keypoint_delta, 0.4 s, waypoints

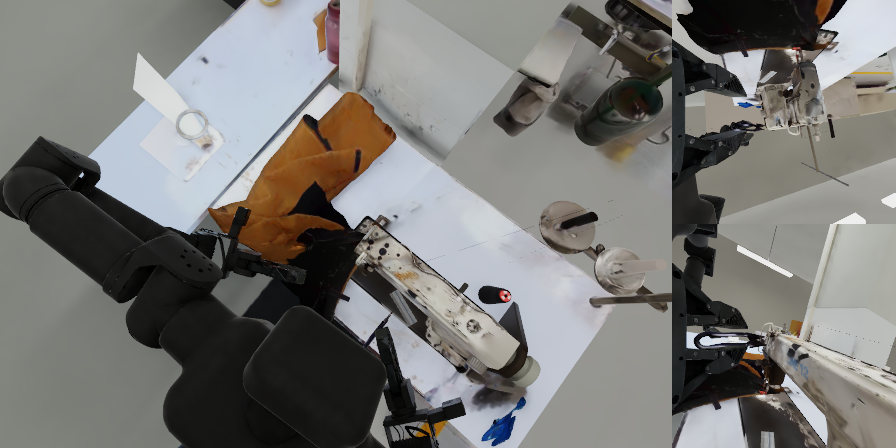R 109 876 -84, -25 7 97, 27 96 0, 27. L -81 889 46, 96 11 -24, 7 -98 -19, 54. Camera 1076, 0 98 19, 100 0 0

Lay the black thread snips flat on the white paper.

R463501535519482500500455505 L549507423488453505514462497
